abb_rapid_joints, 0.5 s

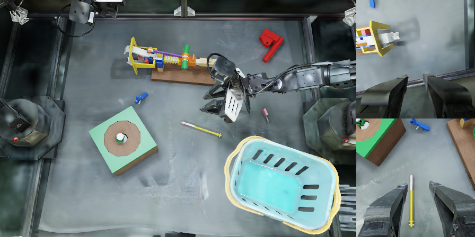R joints -9 -9 48 64 3 -48, 50 -62 120, 6 75 -66, 93 -28 -23, 30. L joints 50 5 4 0 80 153, 299 217 178, 0 -1 -100, 24 97 -1, 24. Camera -248 -5 862, 32 2 -95, 2 -100 -2
T_ROB_R: MoveAbsJ [-9.3,-8.7,47.6,63.9,3.3,-48.2], vmax, fine, tool0;
T_ROB_R: g_MoveTo 29.9;
T_ROB_L: MoveAbsJ [50.0,5.2,3.9,-0.3,79.6,153.2], vmax, fine, tool0;
T_ROB_L: g_MoveTo 24.1;

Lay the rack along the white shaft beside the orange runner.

T_ROB_R: MoveAbsJ [-10.6,-6.1,44.4,65.8,7.0,-58.3], vmax, fine, tool0;
T_ROB_R: g_MoveTo 30.5;
T_ROB_L: MoveAbsJ [50.2,5.3,4.2,-0.1,79.6,153.3], vmax, fine, tool0;
T_ROB_L: g_MoveTo 22.3;
